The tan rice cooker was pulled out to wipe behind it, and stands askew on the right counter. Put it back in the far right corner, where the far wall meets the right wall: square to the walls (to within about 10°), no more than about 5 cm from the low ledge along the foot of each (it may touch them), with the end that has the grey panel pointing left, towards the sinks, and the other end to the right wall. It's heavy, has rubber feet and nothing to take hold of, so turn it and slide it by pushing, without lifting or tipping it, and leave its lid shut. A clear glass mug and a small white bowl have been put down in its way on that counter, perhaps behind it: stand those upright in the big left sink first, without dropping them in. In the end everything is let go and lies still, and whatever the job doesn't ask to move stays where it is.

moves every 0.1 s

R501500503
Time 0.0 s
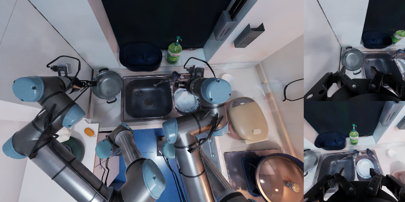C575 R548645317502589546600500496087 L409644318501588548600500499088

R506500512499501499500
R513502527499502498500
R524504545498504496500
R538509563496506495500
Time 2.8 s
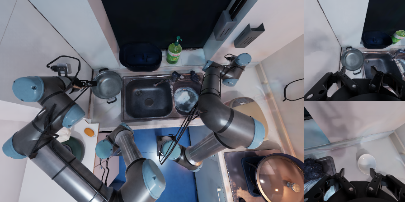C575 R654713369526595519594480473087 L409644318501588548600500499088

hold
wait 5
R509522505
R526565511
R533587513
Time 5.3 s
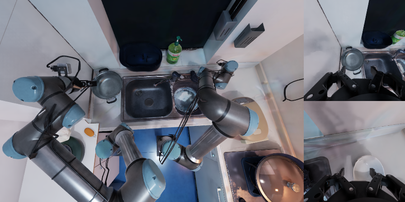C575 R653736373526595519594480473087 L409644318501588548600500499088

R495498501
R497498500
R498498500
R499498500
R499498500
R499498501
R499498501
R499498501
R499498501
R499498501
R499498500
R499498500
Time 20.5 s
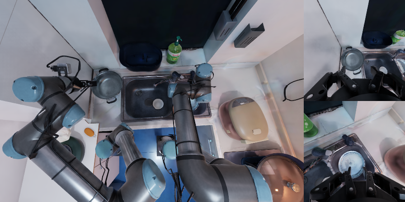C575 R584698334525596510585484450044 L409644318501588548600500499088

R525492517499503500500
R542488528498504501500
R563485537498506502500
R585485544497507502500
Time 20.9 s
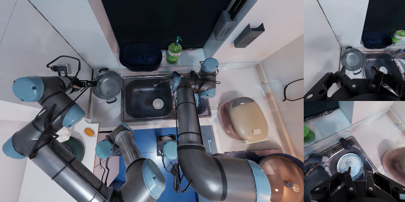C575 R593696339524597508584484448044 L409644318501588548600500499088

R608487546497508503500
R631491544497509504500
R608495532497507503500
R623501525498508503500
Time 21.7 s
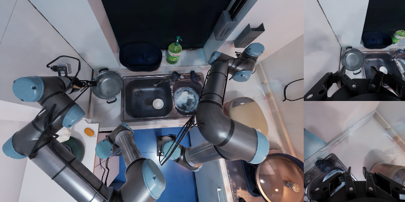C575 R649694353519598501577485438044 L409644318501588548600500499088

R615519484499506503500
R628526471499507503500
R632531458499507503500
R605527463500506502500
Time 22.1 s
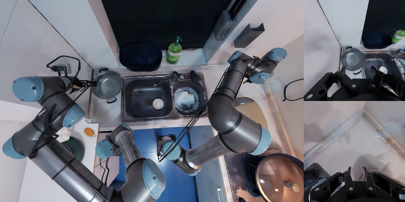C575 R680700347517599499574487434044 L409644318501588548600500499088

R609531453500506503500
R605533446500506503500
R601534441500506503500
R589532443500505502500
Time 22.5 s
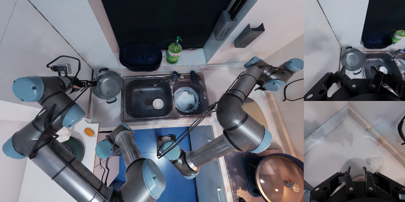C575 R705707335515599499571489430044 L409644318501588548600500499088

R568526453500504502500
R544518468
R525511481
R513506490
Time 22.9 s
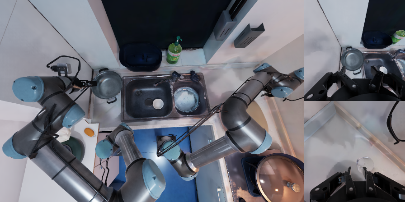C575 R718712326513599498569490428044 L409644318501588548600500499088

R506504495
R502502498
hold
hold
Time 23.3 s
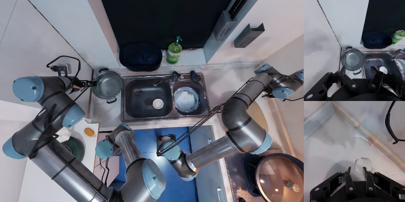C575 R720713325513599498569490428044 L409644318501588548600500499088

R498500502
R498500502
R498500502
R498500502
R499499502
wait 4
R502515501
R506546501
R508562500
R506557499
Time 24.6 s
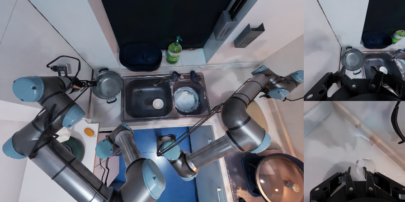C575 R720718326513599498569490428044 L409644318501588548600500499088

R504542498
R502525498
R501514498
R501508498
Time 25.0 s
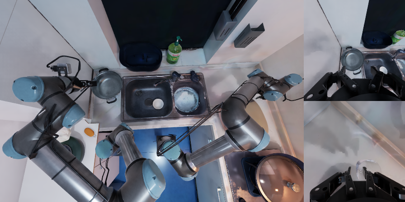C575 R721727326513599498569490428044 L409644318501588548600500499088

R500505498
R500504499
R500503499
R500503499
R500503499
R500502499
R500502499
R500502499
R500502499
R500502499
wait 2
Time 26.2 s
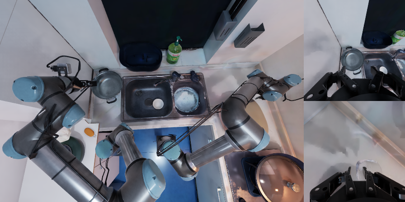C575 R721728325513599498569490428044 L409644318501588548600500499088

hold
hold
hold
hold
R500499500500500500460
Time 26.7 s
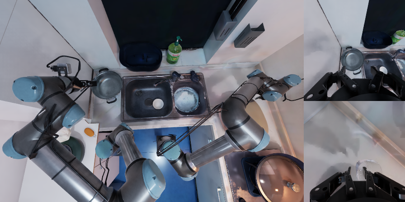C575 R721729325513599498569490428044 L409644318501588548600500499088

R500499500500500500460
R500499500500500500460
hold
R500499500500500500465
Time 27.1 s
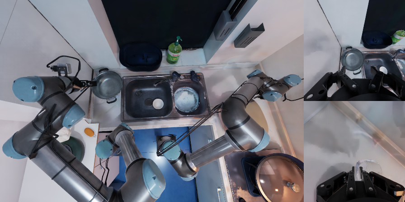C575 R721729325513599498569490428020 L409644318501588548600500499088

R500499500500500500479
R500499500500500500492
R500499500500500499492
R500499500500500499492
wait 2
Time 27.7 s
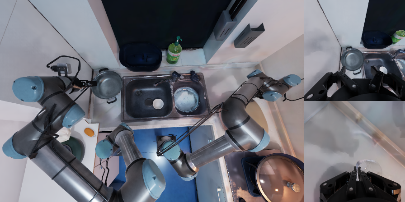C575 R721729325513599498569489428008 L409644318501588548600500499088

hold
hold
R500479501
R499458501
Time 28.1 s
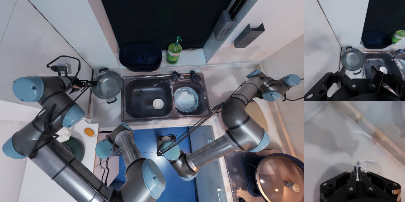C575 R721728325514599498569489428008 L409644318501588548600500499088

R495438503
R492425505
R484420508
R478419511
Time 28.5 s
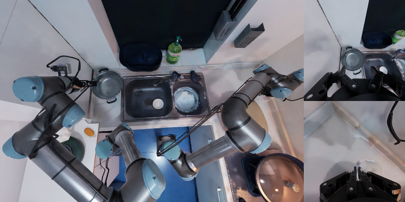C575 R720714326514599498569489428008 L409644318501588548600500499088

R470421514
R463423517
R457427520
R452431522501499500492
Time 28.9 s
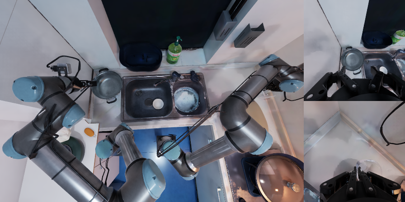C575 R713696329514599498569489428008 L409644318501588548600500499088

R447435524
R444439525
R455455519
R469470513
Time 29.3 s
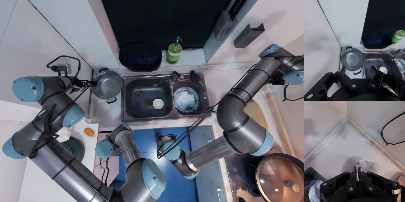C575 R699680336514599499569489429008 L409644318501588548600500499088

R482483507
R491491504
R495496502
R498498501
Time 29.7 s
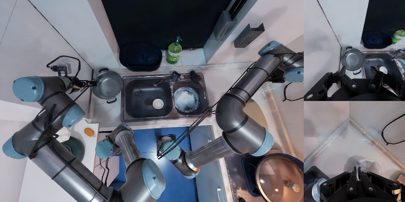C575 R696677337514599499569489429008 L409644318501588548600500499088

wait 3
R496499502
R486498510
R470497522500501501492
R449497535500502501492
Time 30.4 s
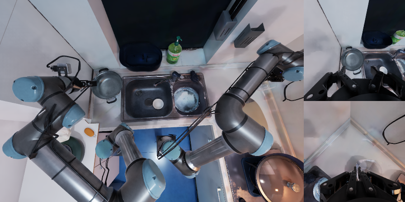C575 R693676339514599499569490429008 L409644318501588548600500499088

R426496547501503501492
R402496556501504502492
R380496562501505502492
R401497549501504502492
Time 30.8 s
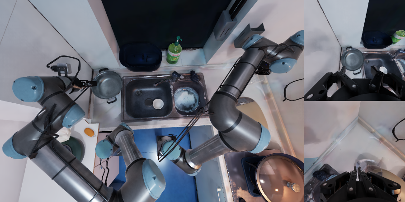C575 R675675350513599499568491427008 L409644318501588548600500499088

R386499548501505502492
R370500544501506502492
R394501533501505501492
R373503530500505501492
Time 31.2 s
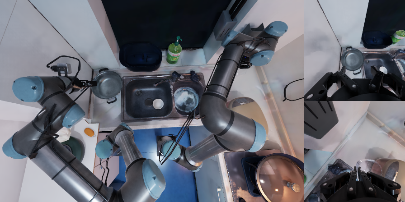C575 R644675363511599499564492424008 L409644318501588548600500499088

R357505522500506501492
R383505515500505501492
R365508507500506501492
R353512496500506501492
